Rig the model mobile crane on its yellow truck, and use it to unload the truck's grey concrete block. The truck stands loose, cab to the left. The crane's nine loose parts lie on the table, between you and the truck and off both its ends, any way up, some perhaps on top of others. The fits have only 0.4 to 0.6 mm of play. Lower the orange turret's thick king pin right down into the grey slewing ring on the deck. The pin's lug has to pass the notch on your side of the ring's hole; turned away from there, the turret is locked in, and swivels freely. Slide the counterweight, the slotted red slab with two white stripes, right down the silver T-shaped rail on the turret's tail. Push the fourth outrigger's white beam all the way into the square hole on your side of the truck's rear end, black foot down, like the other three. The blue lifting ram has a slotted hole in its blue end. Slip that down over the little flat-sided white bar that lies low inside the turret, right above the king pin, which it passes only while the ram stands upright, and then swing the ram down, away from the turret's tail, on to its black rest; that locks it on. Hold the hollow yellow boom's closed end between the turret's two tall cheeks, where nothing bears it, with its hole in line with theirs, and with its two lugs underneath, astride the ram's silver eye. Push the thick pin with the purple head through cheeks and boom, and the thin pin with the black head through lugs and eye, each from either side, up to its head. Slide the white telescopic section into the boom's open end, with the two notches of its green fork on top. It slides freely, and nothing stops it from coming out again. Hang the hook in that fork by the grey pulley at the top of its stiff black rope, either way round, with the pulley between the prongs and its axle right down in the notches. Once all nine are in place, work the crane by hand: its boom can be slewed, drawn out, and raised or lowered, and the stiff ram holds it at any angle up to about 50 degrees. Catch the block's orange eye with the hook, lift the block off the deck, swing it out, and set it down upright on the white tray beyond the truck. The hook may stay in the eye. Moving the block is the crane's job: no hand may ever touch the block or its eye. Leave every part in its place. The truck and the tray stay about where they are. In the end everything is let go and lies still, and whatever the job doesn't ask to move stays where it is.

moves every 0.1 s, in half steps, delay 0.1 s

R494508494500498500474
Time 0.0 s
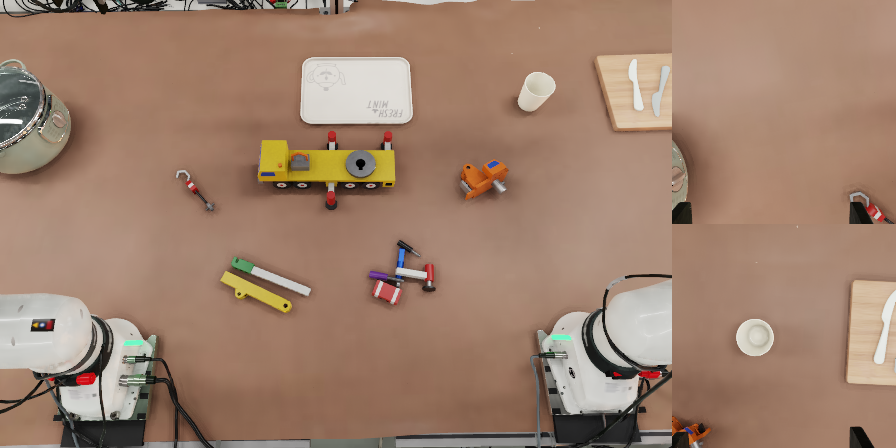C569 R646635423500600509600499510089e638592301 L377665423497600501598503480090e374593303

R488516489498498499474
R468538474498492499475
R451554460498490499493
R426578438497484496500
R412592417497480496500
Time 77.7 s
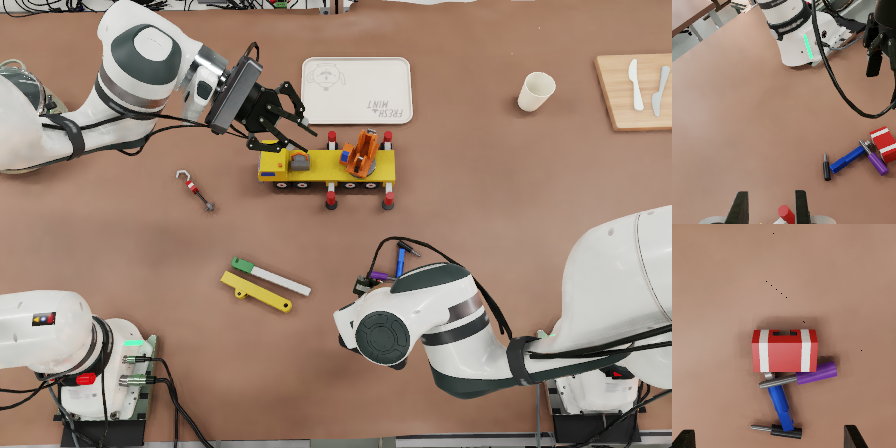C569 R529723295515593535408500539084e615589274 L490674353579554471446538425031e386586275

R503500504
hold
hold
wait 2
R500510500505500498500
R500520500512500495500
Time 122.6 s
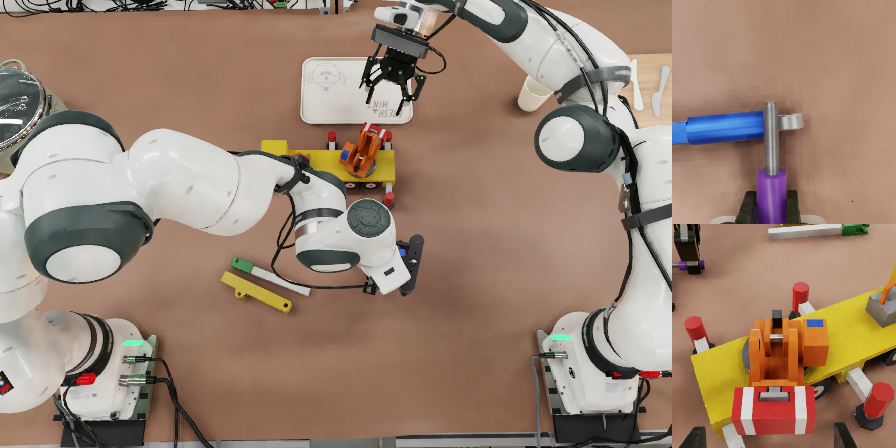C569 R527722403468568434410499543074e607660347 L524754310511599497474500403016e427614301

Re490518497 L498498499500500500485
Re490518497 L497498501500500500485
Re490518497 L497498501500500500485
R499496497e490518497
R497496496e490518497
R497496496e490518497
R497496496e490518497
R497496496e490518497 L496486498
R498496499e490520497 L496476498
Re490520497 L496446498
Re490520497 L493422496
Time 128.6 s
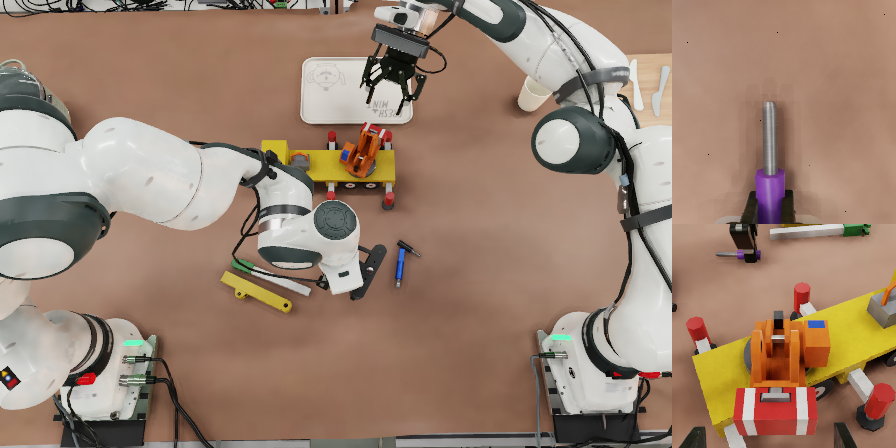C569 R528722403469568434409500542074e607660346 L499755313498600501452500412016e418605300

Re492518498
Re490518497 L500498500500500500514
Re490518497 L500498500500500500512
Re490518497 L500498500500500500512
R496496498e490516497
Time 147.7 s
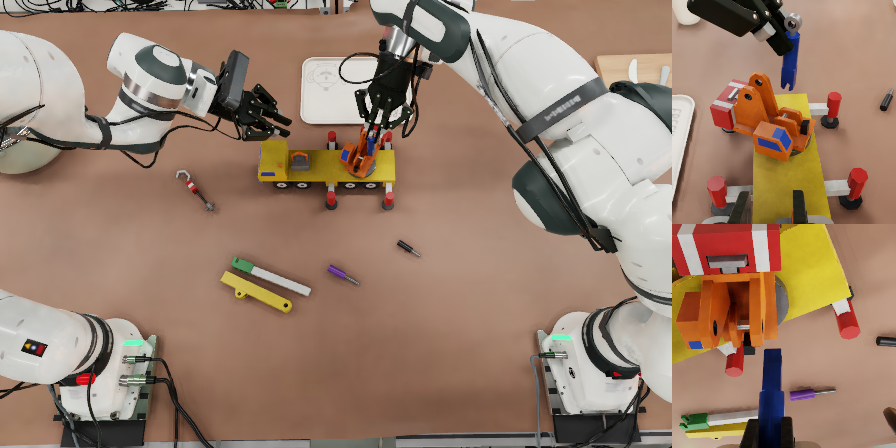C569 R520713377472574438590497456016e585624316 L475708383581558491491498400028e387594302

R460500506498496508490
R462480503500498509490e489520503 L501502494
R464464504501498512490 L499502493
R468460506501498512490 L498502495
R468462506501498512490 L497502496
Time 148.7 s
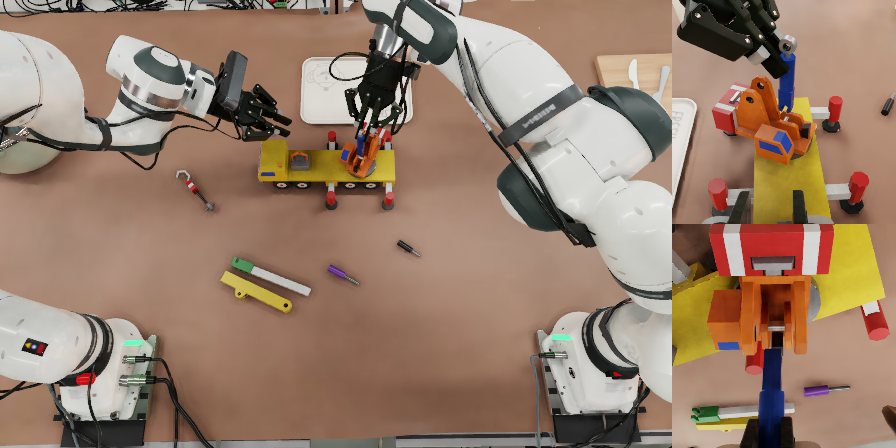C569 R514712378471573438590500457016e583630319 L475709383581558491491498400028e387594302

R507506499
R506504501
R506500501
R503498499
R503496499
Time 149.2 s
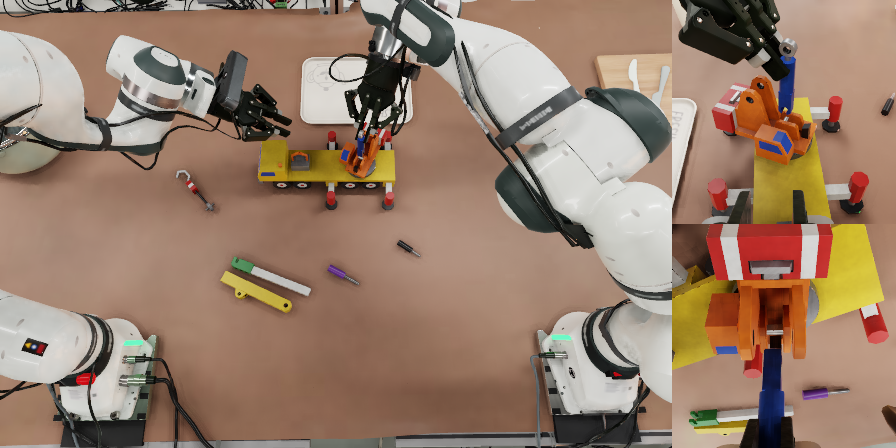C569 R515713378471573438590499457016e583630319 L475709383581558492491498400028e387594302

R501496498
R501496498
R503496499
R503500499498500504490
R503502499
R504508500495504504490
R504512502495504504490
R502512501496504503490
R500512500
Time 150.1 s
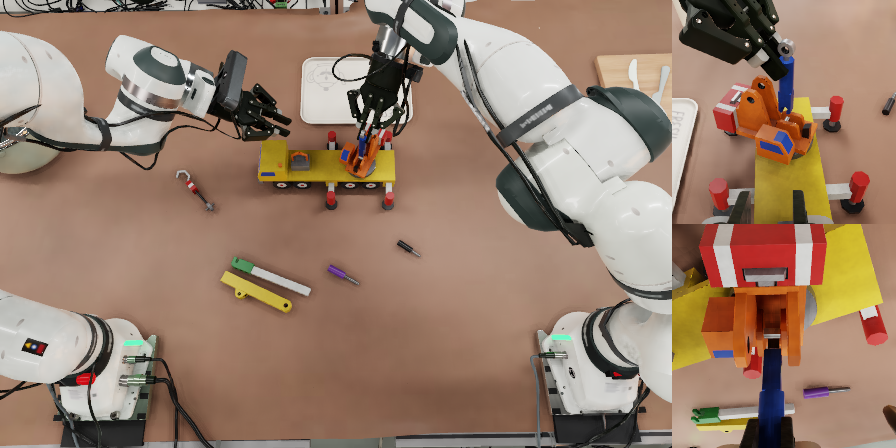C569 R516714379469571437590500455016e583630320 L475708383581558492491498400028e387594302

R497512501496502503490
R496510500
R496508500
R496508500
R496506500
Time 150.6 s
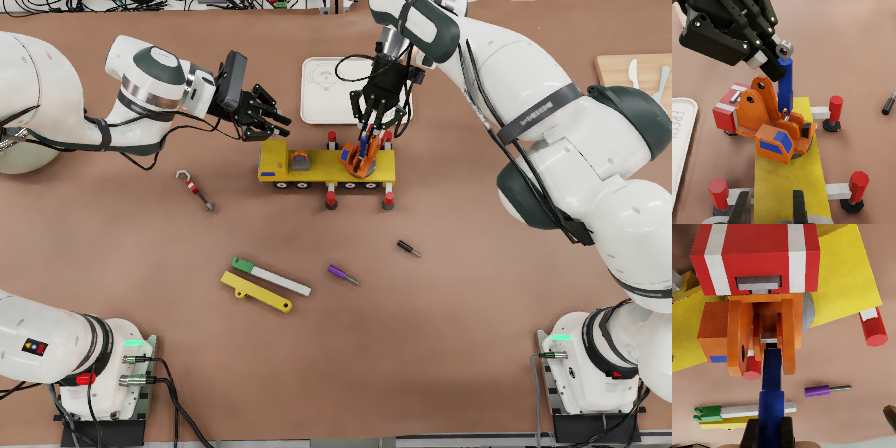C569 R516715379468570436589500454016e583631320 L475708383581558492491498400028e387593302

R496506500
R496506500
R496504503
R498504504
R497502505
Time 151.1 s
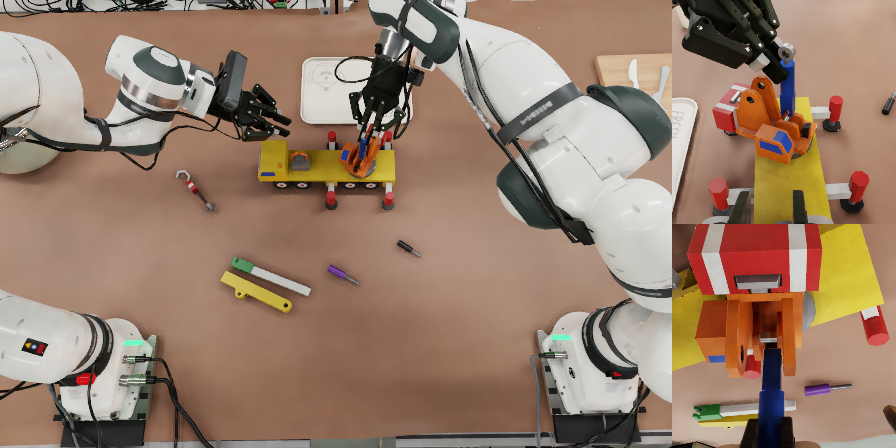C569 R516716378467569436589500455016e583631320 L475708383581558492491498400028e387593302

R497500505
R497500505
R497500505
R498502504
hold
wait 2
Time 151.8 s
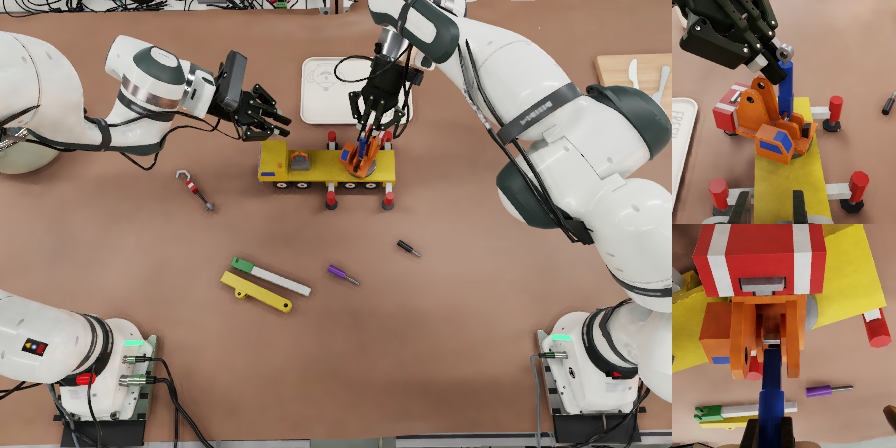C569 R516716379467570436589500455016e583631321 L475708383581558492491498400028e387593302

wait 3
R500504500
R500510500
R500512500
R500516500
R501518498
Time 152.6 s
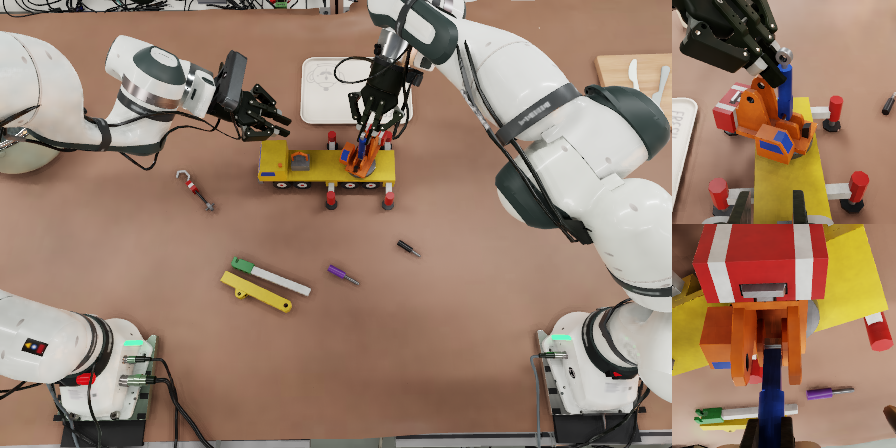C569 R516717379467570436589500454016e583632321 L475708383581558492491498400028e387593302

R501516498
R501512498
R501506498
hold
hold
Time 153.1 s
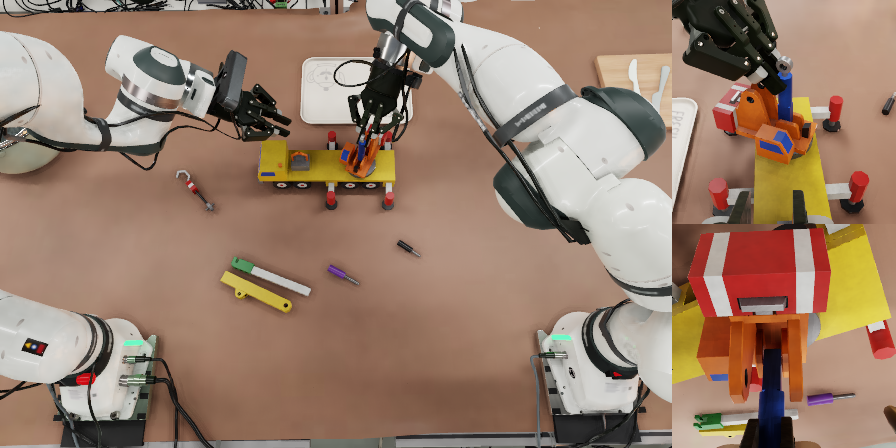C569 R516719379468570436589500454016e583633321 L475708383581558492491498400028e387593302

hold
R500504500
R500510500
R500512500
R500514500
R500510500
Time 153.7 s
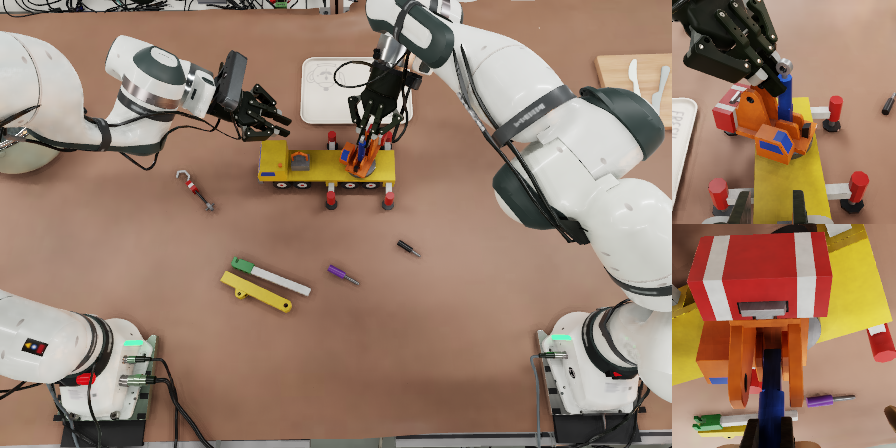C569 R516720379468570436589500455016e583633321 L475708383581558492491498400028e387593302

R500506500
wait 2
R499502497506500497490
R498502495513500493490
R493504487528500485490
R492504480543500478490
R489506474558502472490
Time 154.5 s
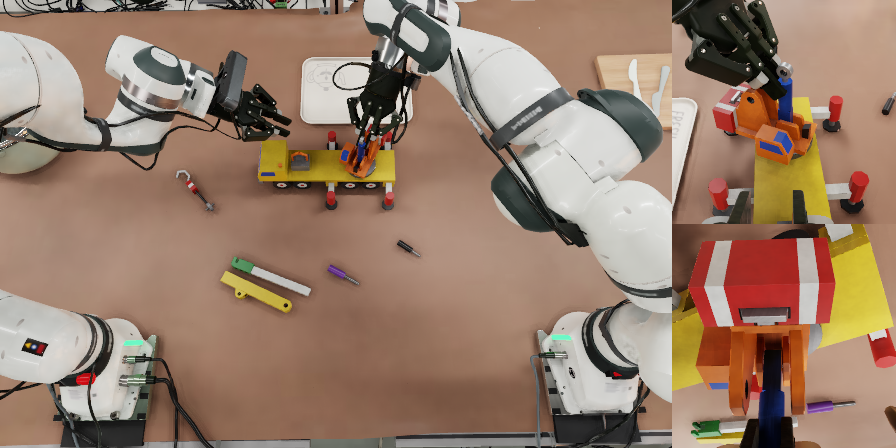C569 R515721379471575441590500456016e581630316 L475708383581558492491498400028e387593302

R487508464564504468490
R486512463568506470490
R487516464568506470490
R488518467567504472490
R490520468564504473490
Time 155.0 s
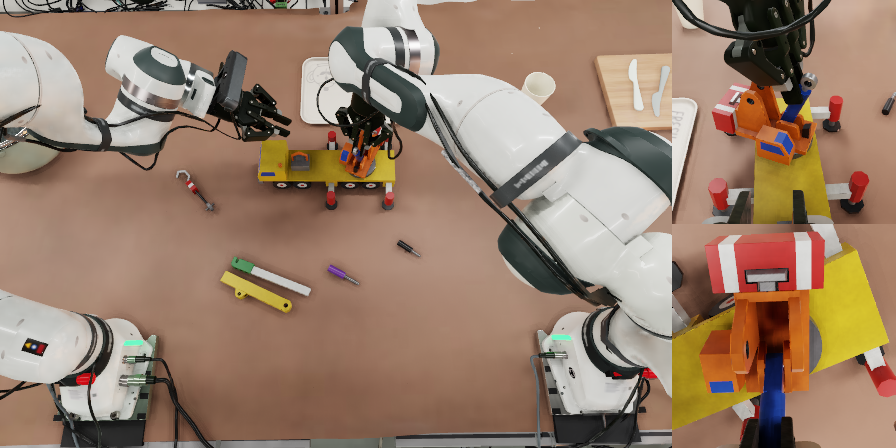C569 R513722374489596475590499457016e575619292 L475708383581558492491498400028e387593302

R491524470564506473490e476496354
R492526473564506473490e471516354
R493528476564504473490
R492530477562504472490
R495526484552504475490
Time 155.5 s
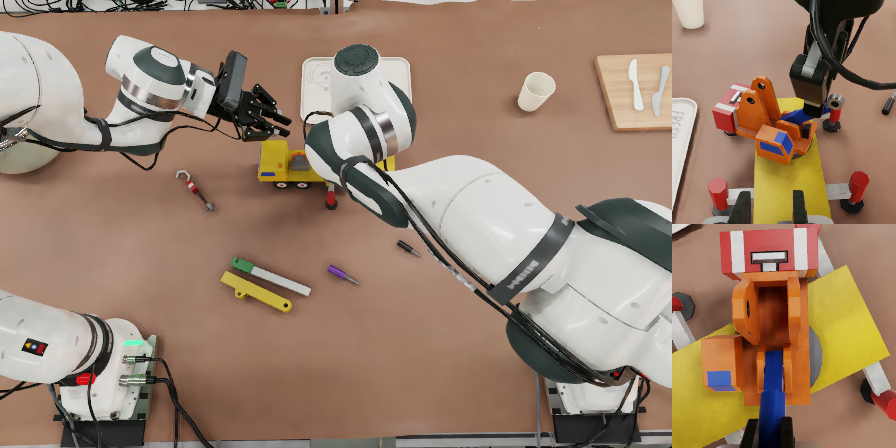C569 R510725369506599512590501455016e572619270 L475708383581558492491498400028e387593302

R498518492542502481490
R503508499526502489490
R505498503516502495490
R504496505510502498490
R506496506507502499490
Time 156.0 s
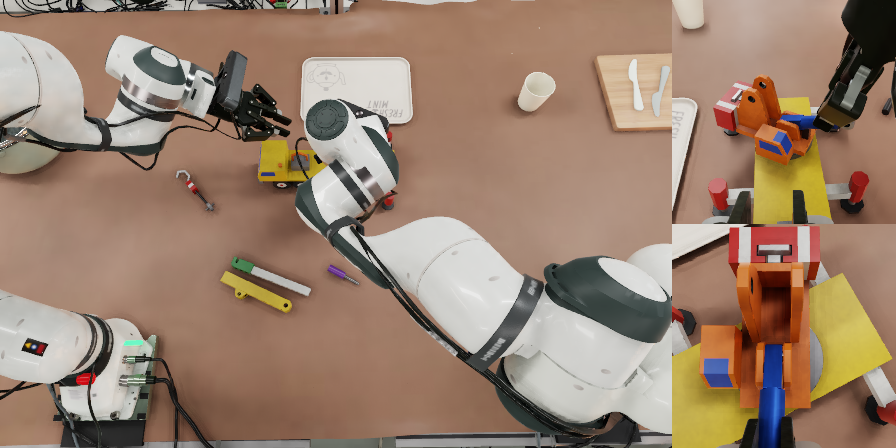C569 R509728368513596526589500455016e568625259 L475708383581558492491498400028e387593302

R504496505507502499490
R505496503507502499490
R505496503507502499490
R507496504507500499490
R505496503505500498490
R505496503
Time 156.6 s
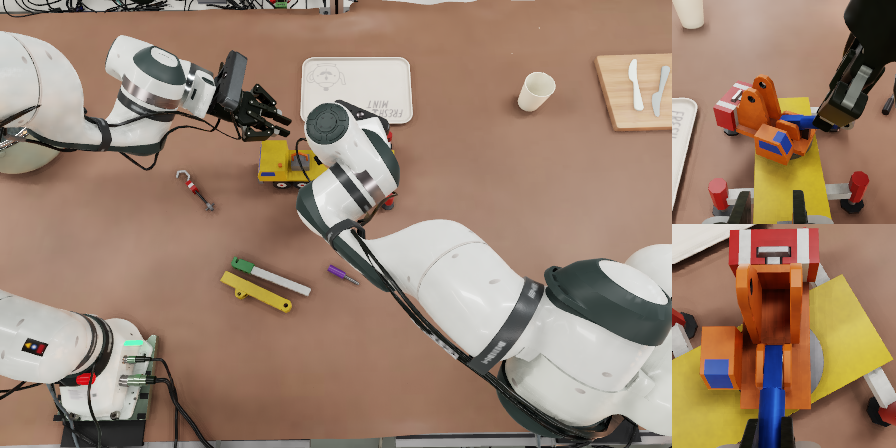C569 R510728368513595529589502455016e568625258 L475708383581558492491498400028e387593302

R505496503
R505496503
R505498503
R504498502
R504498502
R504498502
R504498500
R504500500
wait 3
R503500499
R500500500
R500500500500500500514
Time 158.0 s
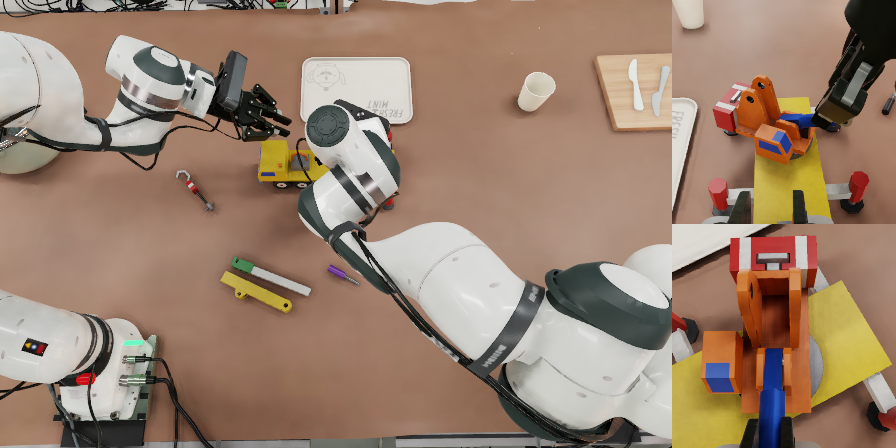C569 R510727368513595530589502455016e568626257 L475708383581558492491498400028e387593302

R500500500500500500512
R500502500500500500512
R499502497
R497506494
R496508491
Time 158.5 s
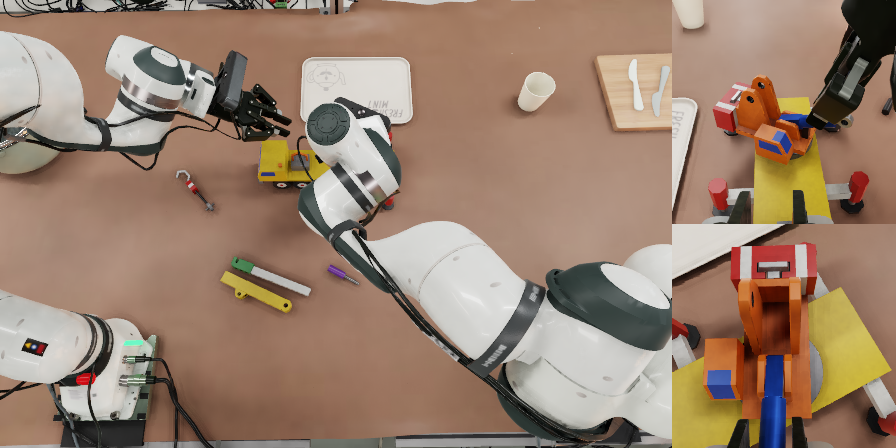C569 R510727369514594531589502455028e568626257 L475708383581558492491498400028e387593302

R498508492
R497506494
R498506495
R499504497
hold
R497492496 L497504489500502504514
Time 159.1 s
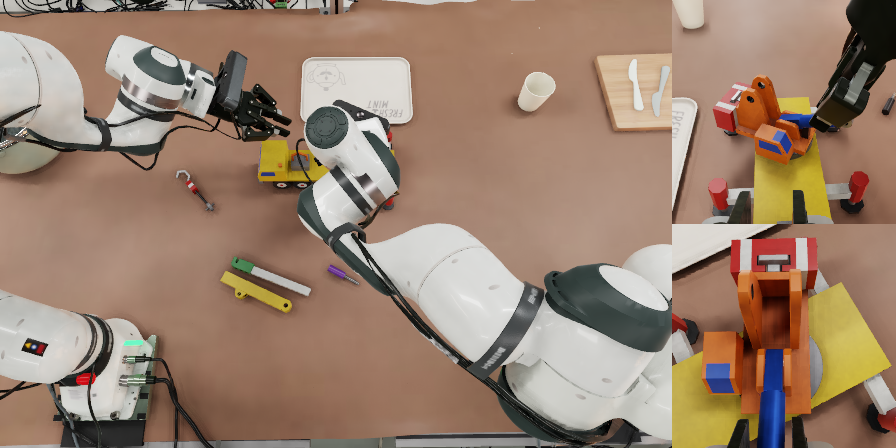C569 R510727368514594530589501455028e568626257 L475708383581558492491498400028e387593302

R497482494 L495508479501502507514
R494454486 L487520448505504516513
R490426477 L477532415508506527500
R489404474 L464544372511510540500
R490392472 L454548340515514549500
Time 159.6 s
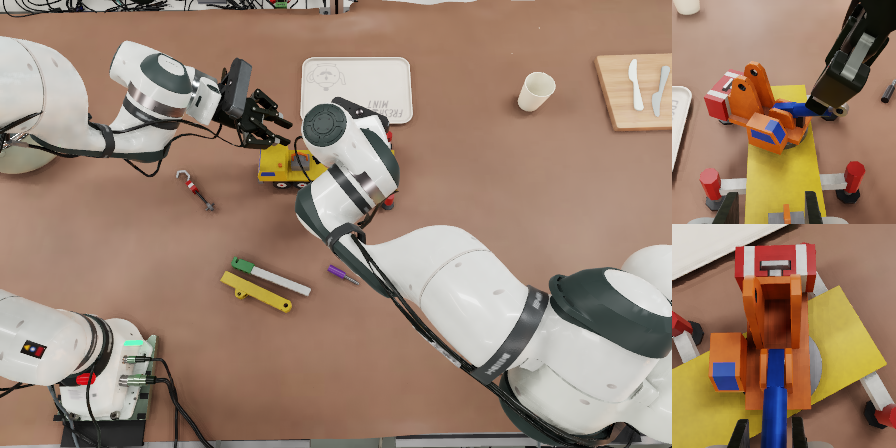C569 R509721367514594532589502455028e570625255 L475714376576565493491500400042e388592297

R494410477 L445548322517516554500
R499432481494500503500 L437548315516518556500
R505460487494500503500 L433548315516518556500
R507478490495500502500 L429550322516520556500
R508488493 L429552327516520556500
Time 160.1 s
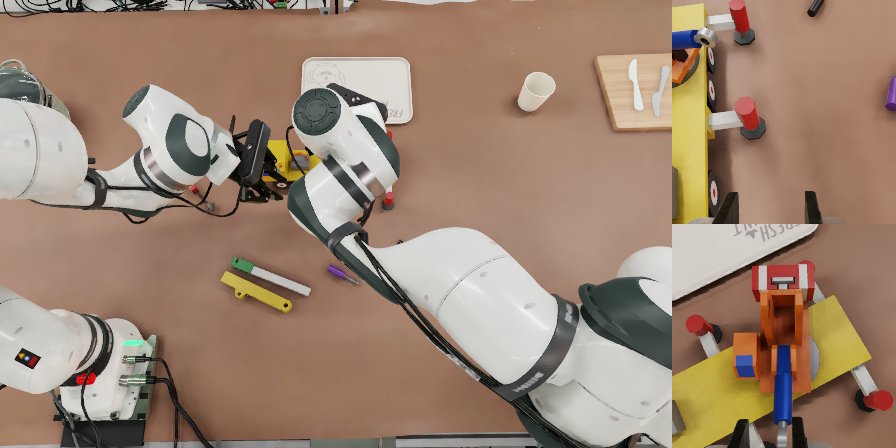C569 R507709365514594532589503455028e572621253 L469724345549587493482502402042e387587281

R506492492 L430554332516520556500
R506492492 L432554337514520555500
R506492492 L432552342514520555500
R505492491 L435546362513520548500
R502494492 L439540384513518543500
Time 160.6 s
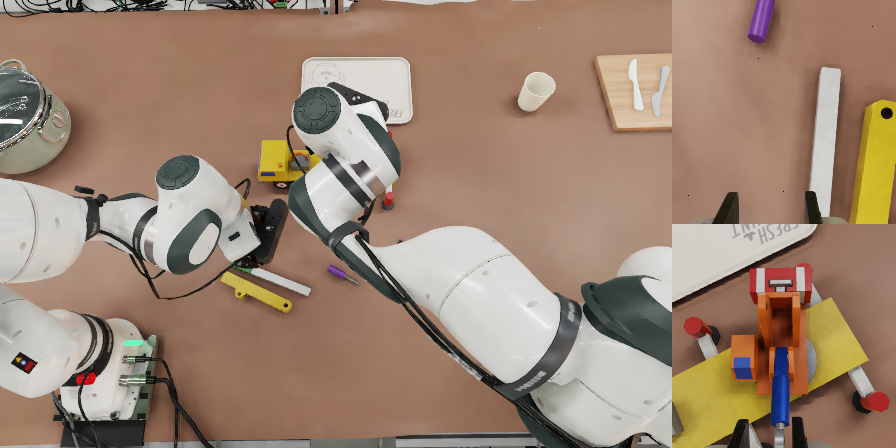C569 R508709365514594532589502455028e573620253 L462735312517598494471499404042e387586268

R502496492 L444530423512514533500
R503500495 L449520451508510527500
R502504496 L457510482506508519500
R501506498 L462504500506506514500
R500506500 L466500509505506512500
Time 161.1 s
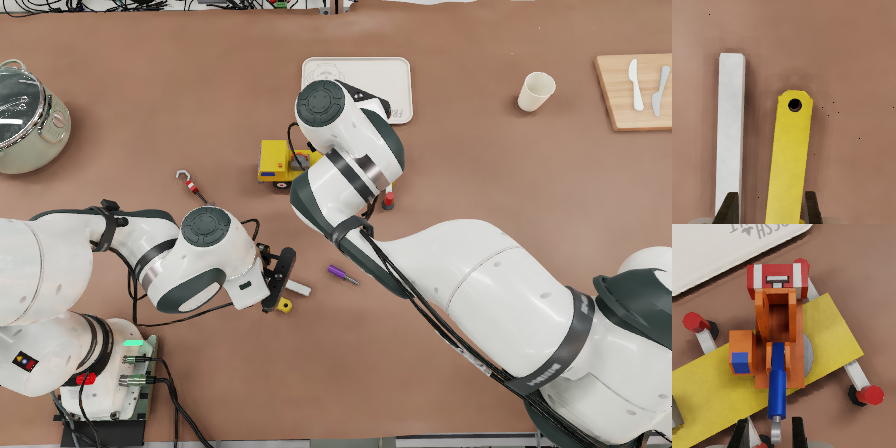C569 R508708364513595529589502455028e574618254 L458739300505600496467498406042e387586264

R499504502 L468500510506506510500
R500500504 L470500509506506510500
R499498506 L471498507506506510500
R499498506 L474498507505504507500
R499498506 L482496504504504505500
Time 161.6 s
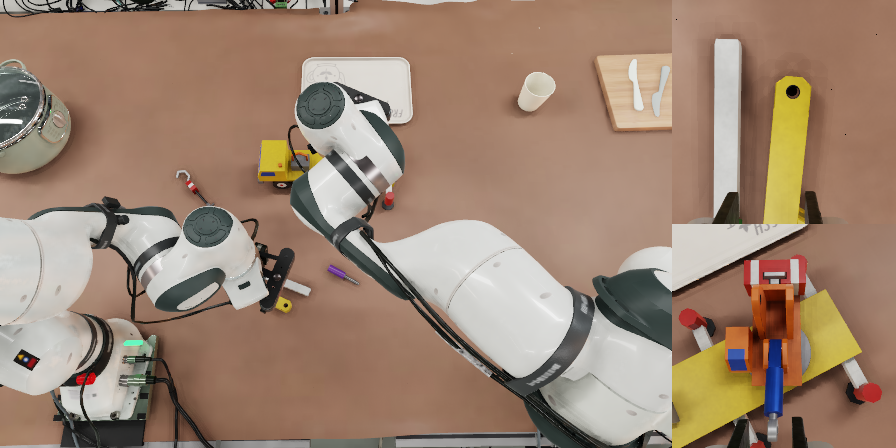C569 R508708363513595529589501455028e574618254 L456739301502600497466498406042e387586263

R499500506 L489496503
R500500504 L495498502
R500500504
hold
L504502497
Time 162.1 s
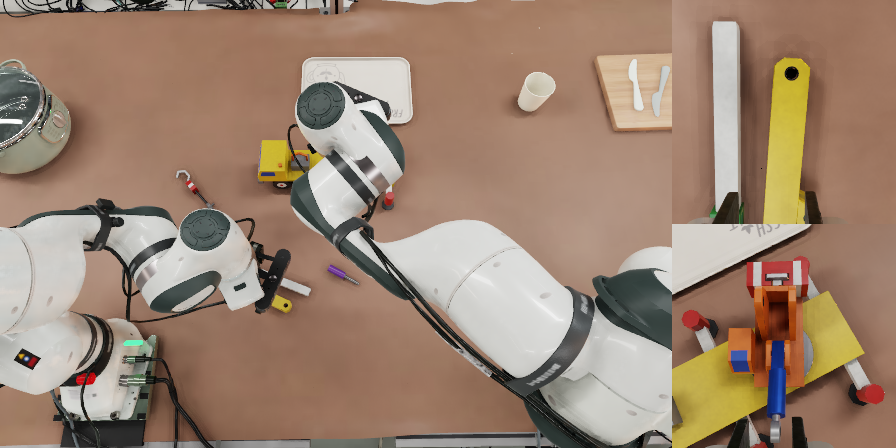C569 R508708364513595530589502455028e574618254 L454739302500600499465499407042e386586261

L505502498
L505502498
L505502498
L505502498
L505502498
L505502498
L508504493498504499507
L511504488500508500507
L511504488500508500506
L516506483500510500500
L518506483500512500500
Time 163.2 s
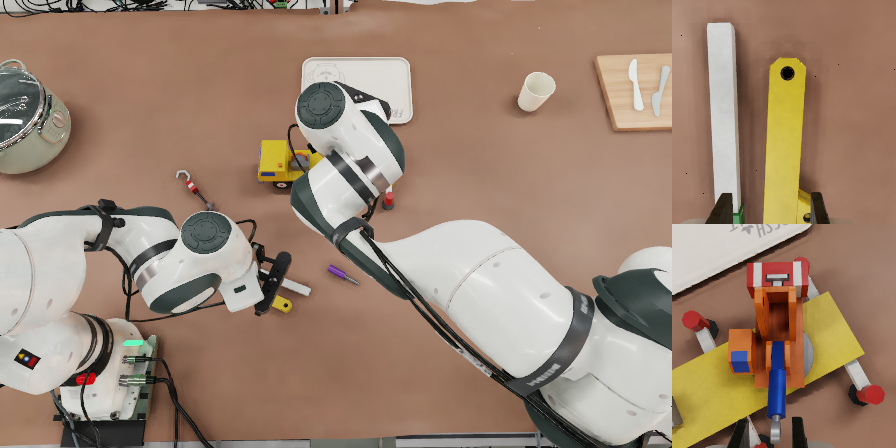C569 R508708364513595530589502455028e574618254 L454739301499600500461500408049e386586260

L517506484498510499500
L516506486496506498500
L515506490
L512506490
L512506490
L512506490
L511506492
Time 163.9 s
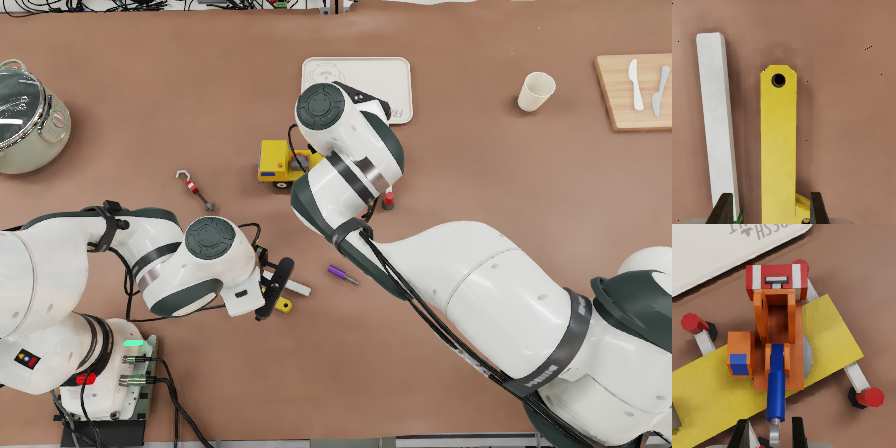C569 R508708364514594530589502455028e574619254 L455739300499600500458500409048e387586261

L508504493
L506502497
hold
hold
L498498504
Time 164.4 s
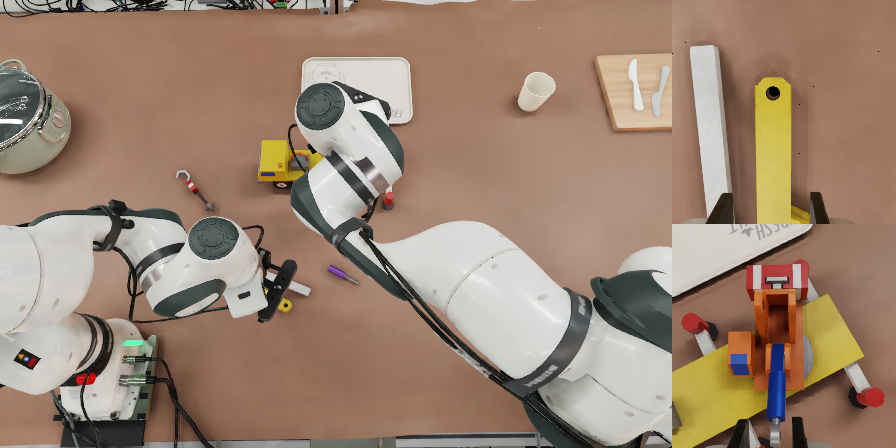C569 R508708364513594530589502455028e574619254 L456740299500600499457499410048e387586263

L498498504
L496498503
L496498503
hold
hold
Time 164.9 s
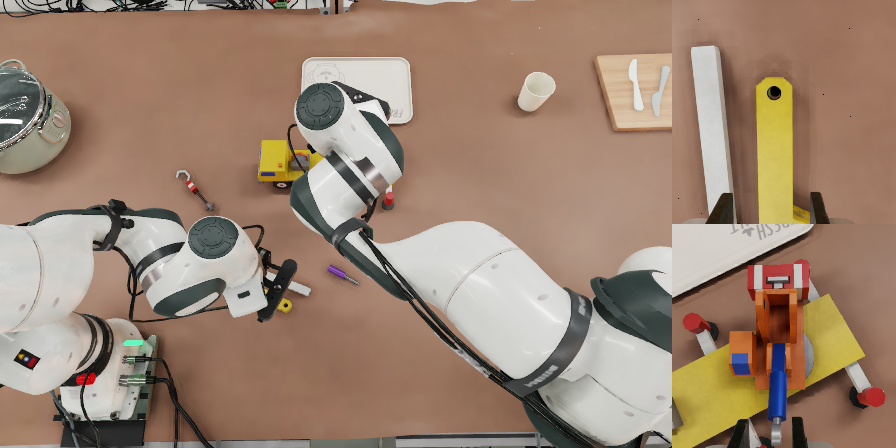C569 R508708364513594530589502455028e574619254 L456740299500600499457499410048e387586263

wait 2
L500506500
L504514497
L510536494
L516558491
L514572487496494503500
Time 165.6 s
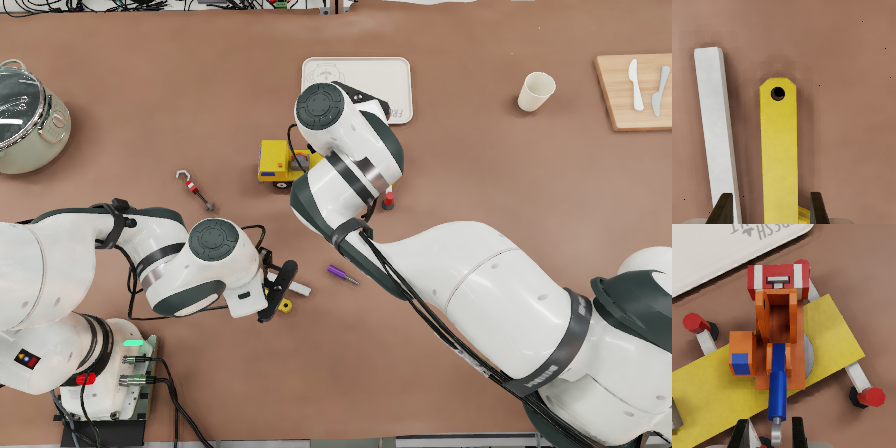C569 R508708364513594530589502455028e574619254 L457741300499600503455502411048e389587268

L517576482491492500500
L518568478488492498500
L520558483488492498500
L517542489490494497500
L516530491494494499500
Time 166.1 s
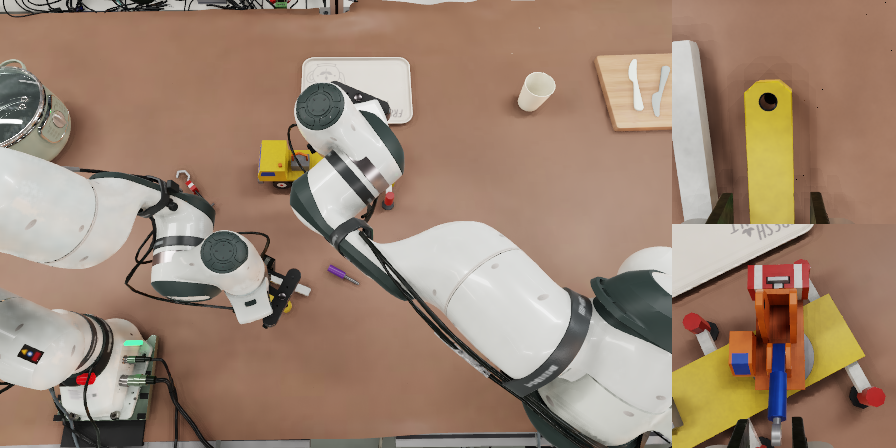C569 R508708364513594530589502455028e574619254 L457753299499600500456499410048e396590285

L515516492
L514508494
L514502496
L513500498
L511502497
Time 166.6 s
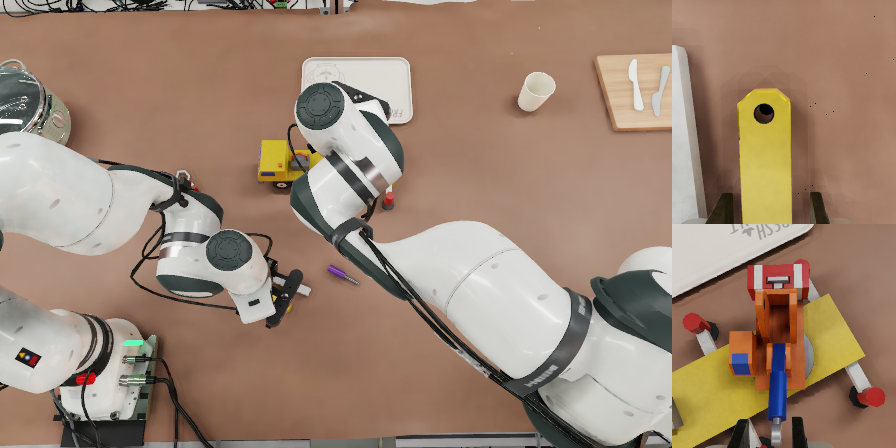C569 R508708364513594530589502455028e574619254 L457755298499600498456498410048e398592290

L510502498
L508502498
L506502497
L504502497
hold
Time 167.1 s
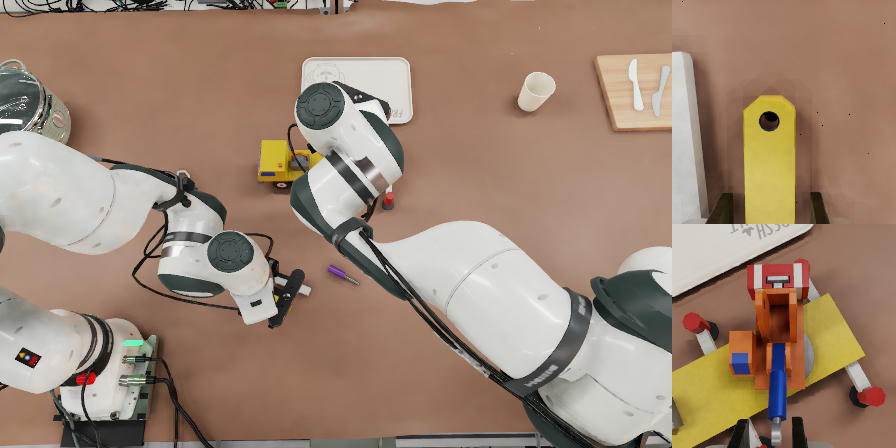C569 R508708364513594530589502455028e574619254 L459755298499600499458498409048e398592291

hold
hold
hold
L499500502500500500460
L499500502500500500460
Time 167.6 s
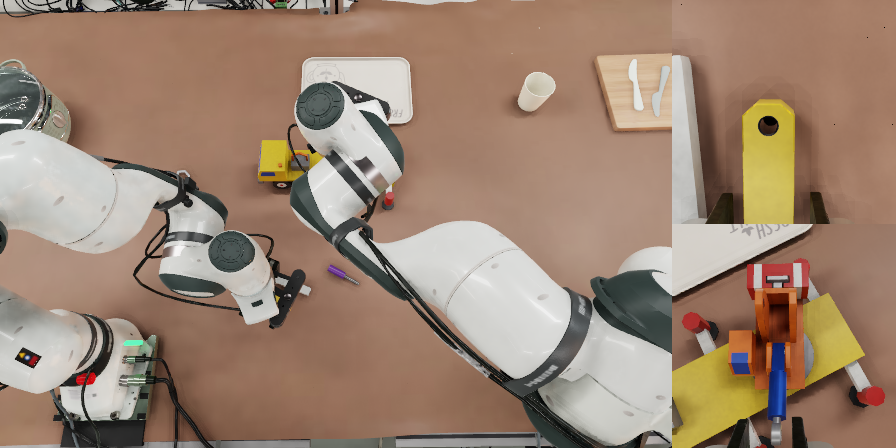C569 R508708364513594530589502455028e574619254 L459755298499600498458498409047e399592291

L499500502500500500460
L496500498500500500469
L495502497500500500474
L494502499500500500474
L494502499500500500474
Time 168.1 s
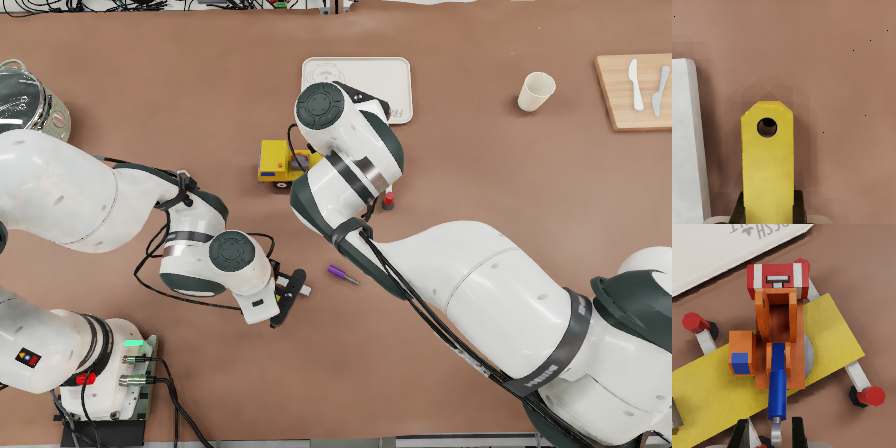C569 R508708364513594530589502455028e574619254 L459755298500600499458499409027e398592291

L494502499
L494502499
L494502499
L494502499
L494488499
L494476499
L494446499
L497416505
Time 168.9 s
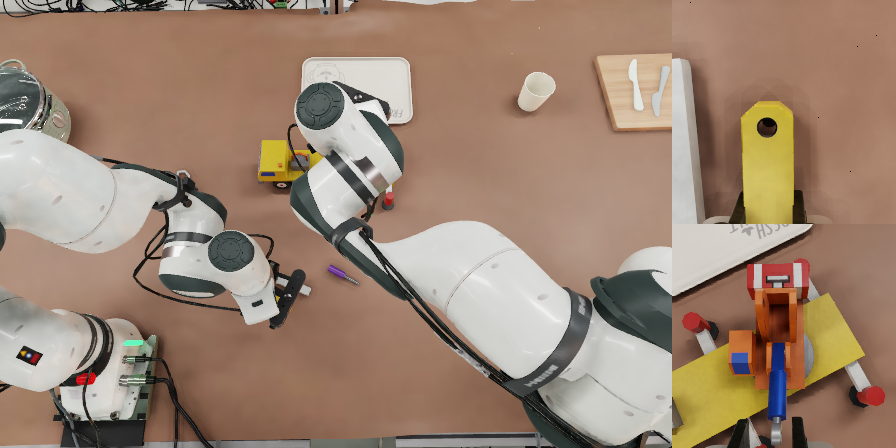C569 R508708364513594530589502455028e574619254 L460754296500600495459495409027e397591288

L492410516508504502490e451458311
L484412526514506503490e450464304
L482430525517508502490
L489452521517506502490
L494470511512504499490
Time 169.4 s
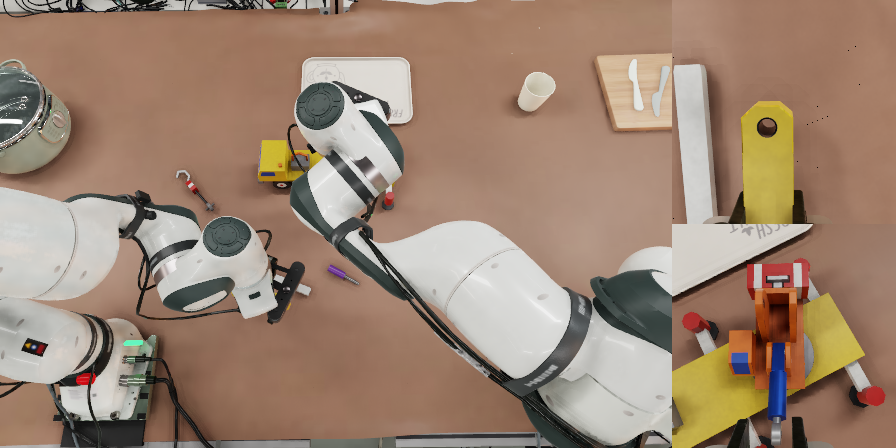C569 R508708364513594530589502455028e574619254 L459743298499600497459497409027e392587273

L499482502
L502486496
L505486496
L505486498
L504486502
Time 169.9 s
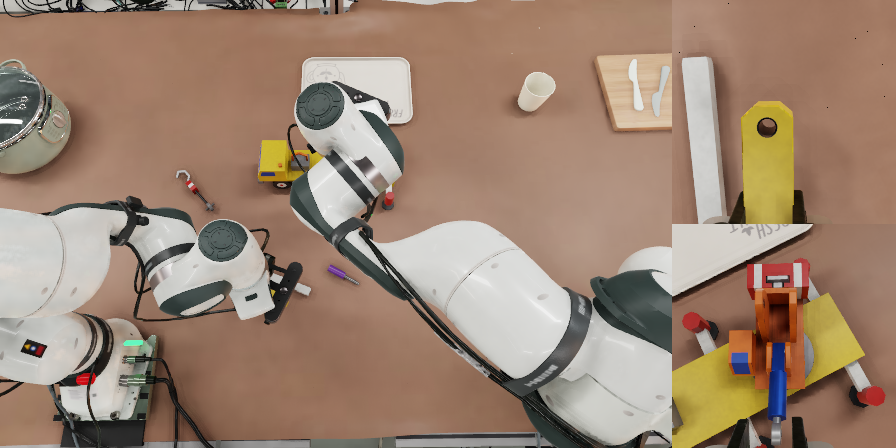C569 R508708364513594530589502455028e574619254 L459742297500600498458498409027e391587267

L501490503
L498494504
hold
hold
L498504499
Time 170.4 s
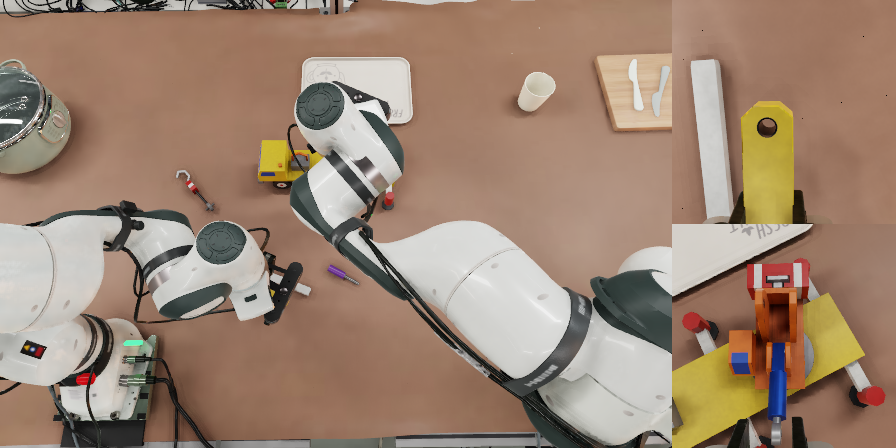C569 R508708364513594530589502455028e574619254 L459741298500600500458500409027e390587264

L499504497
hold
hold
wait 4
R504492497497502505518 L506500501498494499490
R505484496494506511518 L507496504499488497490
